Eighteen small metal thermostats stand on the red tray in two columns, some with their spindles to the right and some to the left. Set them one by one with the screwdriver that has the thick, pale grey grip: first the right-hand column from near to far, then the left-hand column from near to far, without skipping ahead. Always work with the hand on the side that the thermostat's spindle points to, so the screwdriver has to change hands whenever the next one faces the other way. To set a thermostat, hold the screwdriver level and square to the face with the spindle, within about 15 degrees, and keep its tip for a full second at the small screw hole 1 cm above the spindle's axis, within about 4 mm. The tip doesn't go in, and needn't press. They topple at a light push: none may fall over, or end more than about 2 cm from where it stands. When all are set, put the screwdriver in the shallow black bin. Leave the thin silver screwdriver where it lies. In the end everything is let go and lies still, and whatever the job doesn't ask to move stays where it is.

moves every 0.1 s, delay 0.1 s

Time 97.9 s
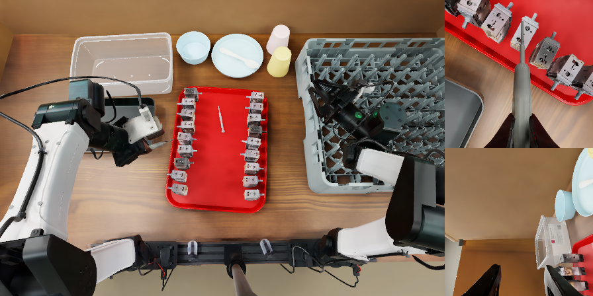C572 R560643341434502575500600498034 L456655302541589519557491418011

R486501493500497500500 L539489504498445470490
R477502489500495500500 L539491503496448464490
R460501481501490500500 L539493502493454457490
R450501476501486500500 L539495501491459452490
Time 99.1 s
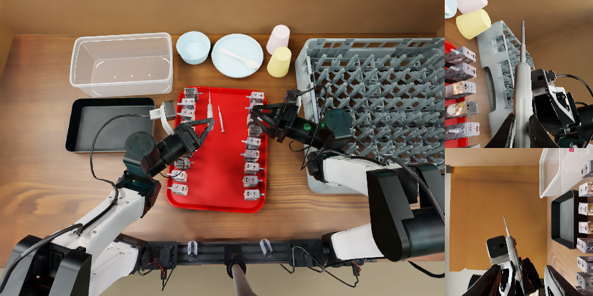C572 R517644320407500536500600500034 L499645315578506563520403485011

R480509491498495500500 L517509499479502478490
R488508496498498500500 L509506499485501486490
R494507500 L502498500493499492490
R496508501 L500496500497498495490
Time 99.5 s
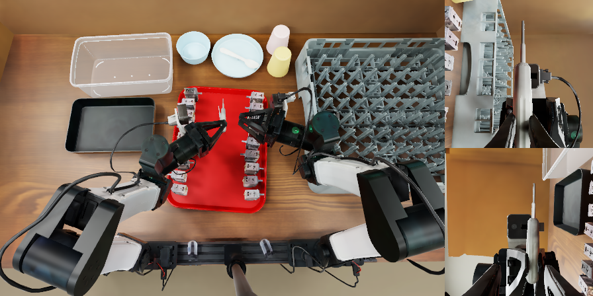C572 R512644317405500530500600501034 L504648315581503559502400502011

R497508502 L499495500500498497490
R498508502 L499495501501498498490
R498508502 L498495501
R498508502 L498496501
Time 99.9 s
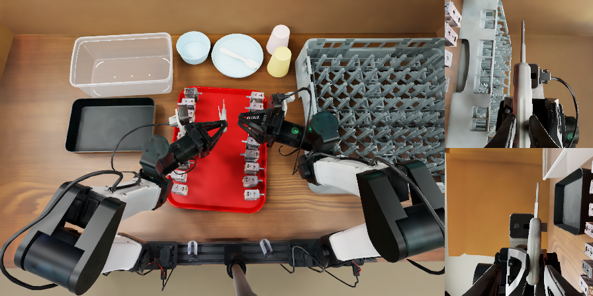C572 R512644317405500530500600500034 L504648315581503559501400504011

R498506502 L499496501
R499503501 L499498500
hold
hold
